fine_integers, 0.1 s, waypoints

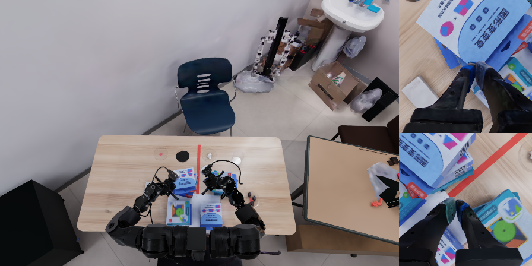R 320 -19 158, 32 51 -80, 75 -65 -11, 0. L 295 142 152, 38 -37 -85, -68 -73 1, 0. Camera -87 3 1370, 50 1 -86, 1 -100 0
32012,-1865,15765,-24619,-10776,-7401,0,29459,14221,15217,26313,-10375,7563,0

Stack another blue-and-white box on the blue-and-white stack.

36398,1032,15120,-24488,-11152,-7288,0,33454,18068,14942,26723,-9706,7803,0
